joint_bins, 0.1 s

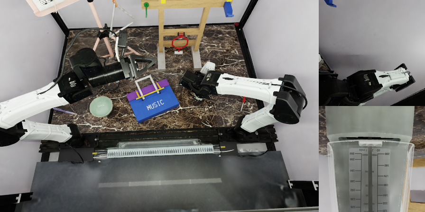R joints 60 84 57 -52 52 -103, 257 -240 142, 72 -32 -62, 41 91 2, 62. L joints -64 69 67 3 9 -56, 158 16 417, 29 -96 1, -53 -15 83, 75. Camera -189 -3 878, 38 -1 -92, -4 -100 -1

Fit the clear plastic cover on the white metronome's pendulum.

128 128 127 129 128 128 60 128 128 128 128 128 128 202
